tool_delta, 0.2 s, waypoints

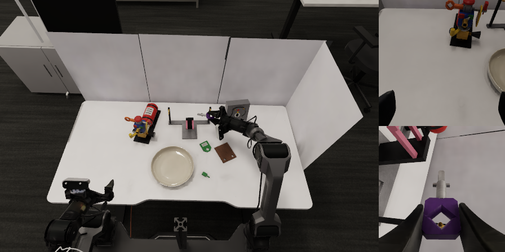R 115 880 647, -73 34 59, -16 -93 34, 32. L -325 790 276, 6 57 82, 100 -4 -5, 100. Camera 1028, 1 83 55, 100 -1 0

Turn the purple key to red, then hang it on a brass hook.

R499500501500500500489 L500500500
